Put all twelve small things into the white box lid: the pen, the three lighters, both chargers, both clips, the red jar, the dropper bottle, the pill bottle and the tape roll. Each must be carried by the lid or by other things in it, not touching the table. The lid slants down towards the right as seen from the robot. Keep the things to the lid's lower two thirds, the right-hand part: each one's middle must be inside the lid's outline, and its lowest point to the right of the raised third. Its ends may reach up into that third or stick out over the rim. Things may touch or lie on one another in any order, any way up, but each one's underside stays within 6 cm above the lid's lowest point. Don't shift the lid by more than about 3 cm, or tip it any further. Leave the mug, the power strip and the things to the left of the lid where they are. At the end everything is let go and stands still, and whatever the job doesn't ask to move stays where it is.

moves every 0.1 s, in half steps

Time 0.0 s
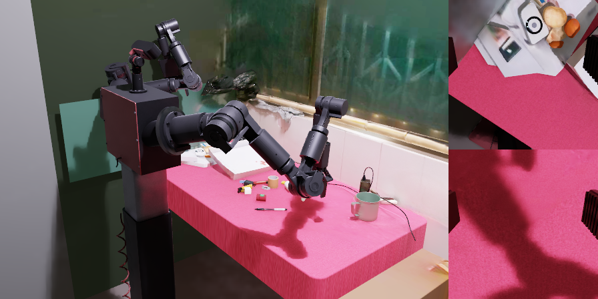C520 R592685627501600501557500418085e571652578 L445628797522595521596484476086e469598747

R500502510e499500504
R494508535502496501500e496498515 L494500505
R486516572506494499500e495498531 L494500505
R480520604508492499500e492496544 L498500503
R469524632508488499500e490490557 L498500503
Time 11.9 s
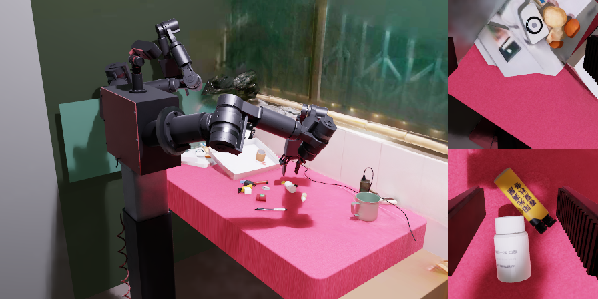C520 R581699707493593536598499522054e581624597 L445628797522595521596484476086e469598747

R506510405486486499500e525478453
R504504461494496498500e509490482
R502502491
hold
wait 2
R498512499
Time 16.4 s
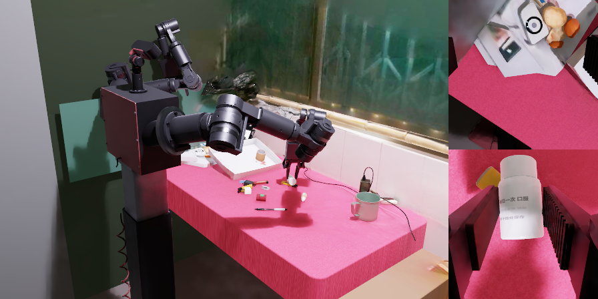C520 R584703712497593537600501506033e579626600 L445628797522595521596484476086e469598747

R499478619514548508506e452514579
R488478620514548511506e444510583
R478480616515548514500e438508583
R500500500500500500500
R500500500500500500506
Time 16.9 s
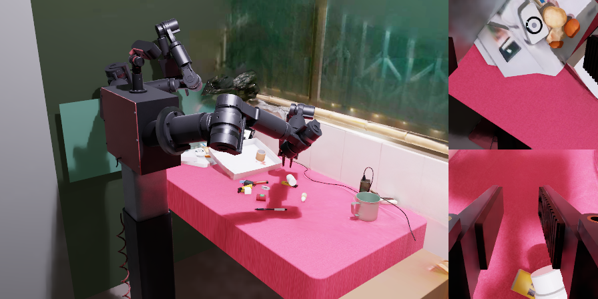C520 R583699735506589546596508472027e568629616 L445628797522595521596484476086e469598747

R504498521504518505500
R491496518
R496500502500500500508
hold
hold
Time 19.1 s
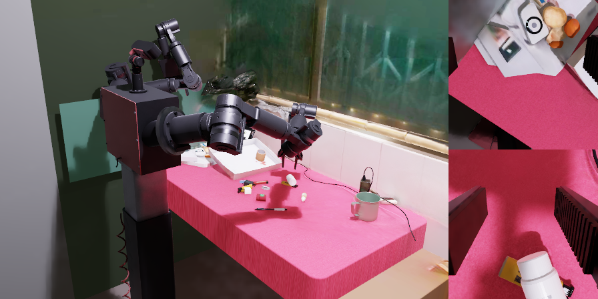C520 R583699733504590543597506477051e569628615 L445628797522595521596484476086e469598747

R503496425486462492500e525492469
R504498421485462494500e524492471
R501496428486464495500e522490474
R500494440490470497500e518492479
R500496463494482498500e511496486
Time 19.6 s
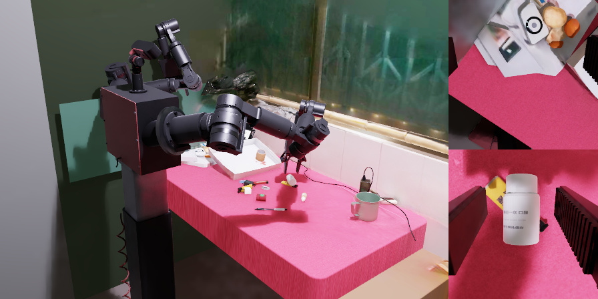C520 R583698713496595532599500513051e575626608 L445628797522595521596484476086e469598747

R501498486497494500500e505498494
hold
hold
hold
hold
R498512499500504500500
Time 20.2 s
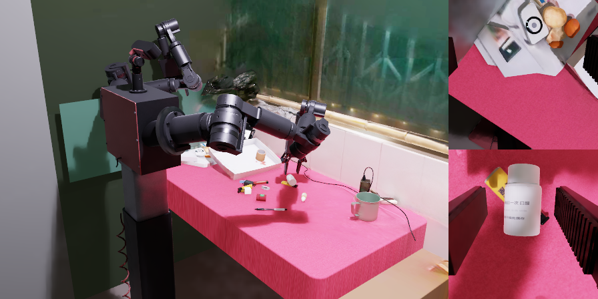C520 R583698712495595531599500514051e575627607 L445628797522595521596484476086e469598747

R500524497500506500500
R500530497500506500500
R498530499
R498528499
R498526499
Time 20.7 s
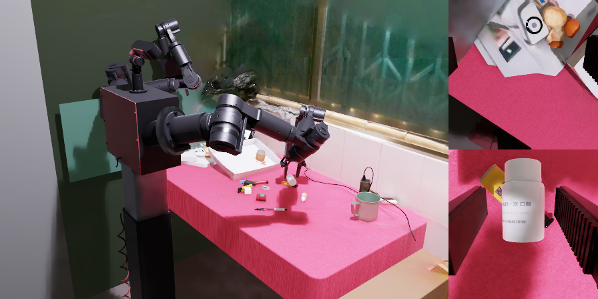C520 R583703712496595532599500511051e574629606 L445628797522595521596484476086e469598747

R500524500
R500520500
R500516500
R500516500
R500510500500500500495
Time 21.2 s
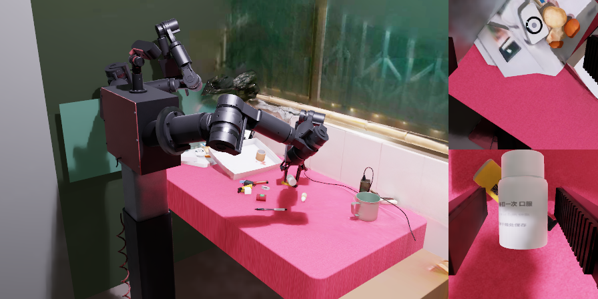C520 R583708713496595532599500510051e573631606 L445628797522595521596484476086e469598747

R500502500500500500495
R500500500500500500495
R500500500500500500492
R500500500500500500492
R500500500500500500492
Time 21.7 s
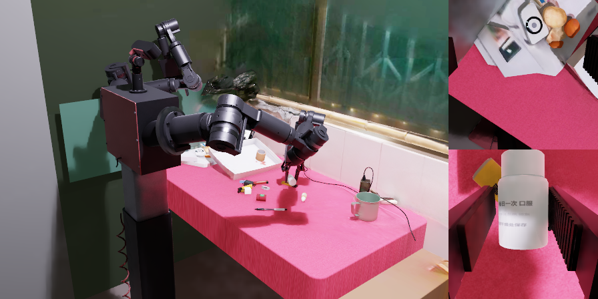C520 R583708712496595532599500510039e573631606 L445628797522595521596484476086e469598747

R500500500500500500492
R500500500500500500492
R500500500500500500492
R500500500500500500495
R501500498500500500495
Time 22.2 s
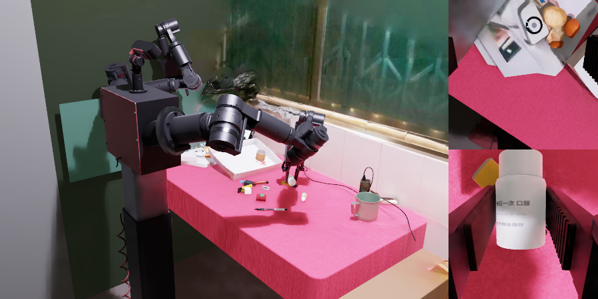C520 R583708712496595532599500510035e573631606 L445628797522595521596484476086e469598747

R500494500500500500506
R500488500
R500480500
R500474500
R502470501
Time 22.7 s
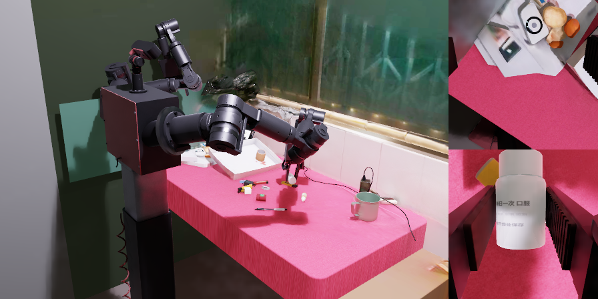C520 R583706712496595531599500511035e574630606 L445628797522595521596484476086e469598747

R502470501
R500482500
R500494500
hold
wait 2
R501498508501504498500e496500505
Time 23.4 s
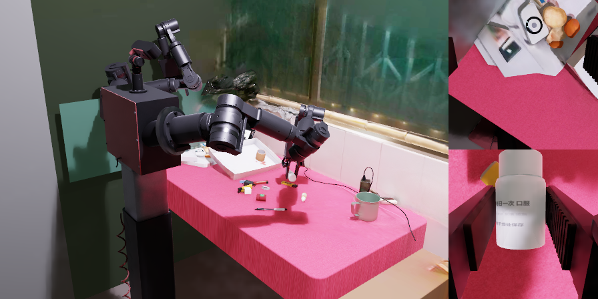C520 R583703712497595531599500510035e574629607 L445628797522595521596484476086e469598747

R503496530504512501500e488504516
R503492557508524503500e476508532
R498488583512536504500e465510547
R492486598515542506500e454510555
R484484605516546509500e443510563
